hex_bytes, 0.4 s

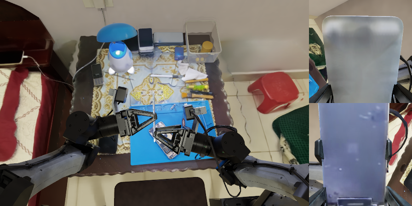R 12 537 151, -97 -10 23, 1 91 42, 60. L -8 518 193, 98 -9 19, 0 -91 -42, 60. Camera 731, 0 91 41, 100 0 0

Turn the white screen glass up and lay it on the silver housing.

7F37FE8048027F68046EB80F7F480D80580C7F5734
